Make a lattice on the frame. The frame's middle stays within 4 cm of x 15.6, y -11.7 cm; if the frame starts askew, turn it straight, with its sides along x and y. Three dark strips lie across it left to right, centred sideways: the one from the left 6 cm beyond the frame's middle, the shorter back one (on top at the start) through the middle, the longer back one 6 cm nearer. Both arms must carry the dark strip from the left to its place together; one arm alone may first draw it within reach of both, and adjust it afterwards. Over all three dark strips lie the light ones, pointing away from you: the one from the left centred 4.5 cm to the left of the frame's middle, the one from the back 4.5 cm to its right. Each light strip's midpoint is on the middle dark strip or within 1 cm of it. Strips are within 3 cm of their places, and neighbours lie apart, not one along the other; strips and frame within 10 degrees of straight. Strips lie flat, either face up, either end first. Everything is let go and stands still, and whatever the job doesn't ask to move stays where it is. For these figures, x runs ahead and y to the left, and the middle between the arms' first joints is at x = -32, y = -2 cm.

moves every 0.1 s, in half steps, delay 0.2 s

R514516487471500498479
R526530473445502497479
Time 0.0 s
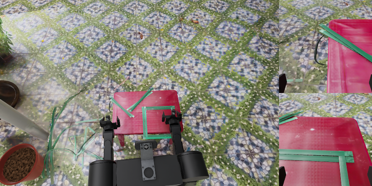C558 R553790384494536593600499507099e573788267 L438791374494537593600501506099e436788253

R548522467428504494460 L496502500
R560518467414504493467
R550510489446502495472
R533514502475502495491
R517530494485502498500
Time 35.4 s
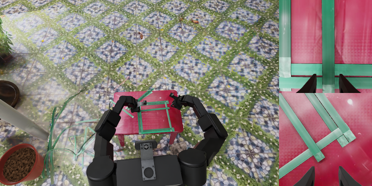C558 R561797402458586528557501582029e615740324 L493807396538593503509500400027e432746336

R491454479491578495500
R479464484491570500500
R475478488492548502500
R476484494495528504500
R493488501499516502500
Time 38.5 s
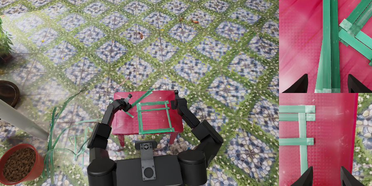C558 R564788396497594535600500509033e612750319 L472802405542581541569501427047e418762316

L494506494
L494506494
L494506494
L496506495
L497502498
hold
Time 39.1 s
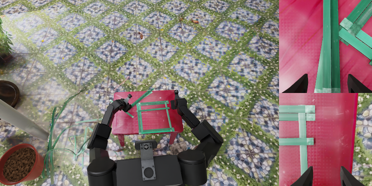C558 R564788396497594535600500509033e612750319 L472802405542581541569500428047e418762316

hold
L497502498
L497502498
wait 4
L499502502496500495495
L501506503490500492495
L501510507484500487485
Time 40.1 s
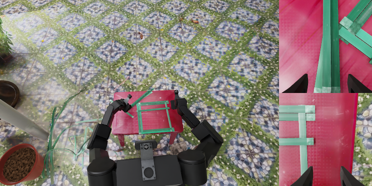C558 R564788396497594535600500509033e612750319 L472802404543581541569500427046e418762316

L501510510482498483488
L503502520487496486490
L510500519492500489500
L512504511497500494500
L510504510
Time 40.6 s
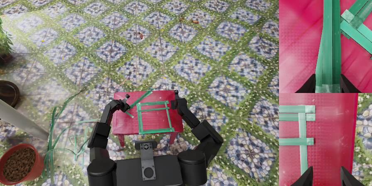C558 R564788396497594535600500509033e612750319 L471806404550581532569485429028e418761317

L511502509
L510506506
L510502506
L510498506
L510498506
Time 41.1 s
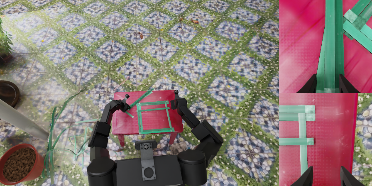C558 R564788396497594535600500509033e612750319 L471808405552579532569483429027e419760318

L510498506
L510498506
L509498505
L506498501
L503498502
hold
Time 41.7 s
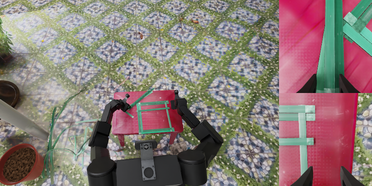C558 R564788396497594535600500509033e612750319 L472808405552579531569483430027e420760319

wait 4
L504496497
L505494496
L505494496
L505496496
L502498497
hold
hold
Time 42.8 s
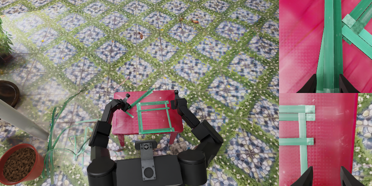C558 R564788396497594535600500509033e612750319 L472807406552580531569483429027e420760319

hold
hold
L499504497
L499504497
L499504497
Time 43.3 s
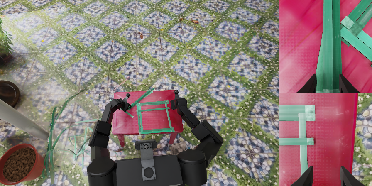C558 R564788396497594535600500509033e612750319 L473806406552579532568484429027e420760319

L499504497
L499504497
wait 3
L498504499
L498506499
L498506499
L497504501
L497504501
L497504501
L497504501
L497502501
hold
hold
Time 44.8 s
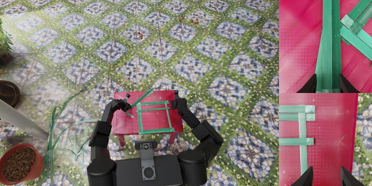C558 R564788396497594535600500509033e612750319 L472807405552579531569483429027e420760319

hold
L500500500
L500502500
L500502500500500500474
L500502500499500502474
L500500500499500502487
L502500501500502500487
L502500501500502500487
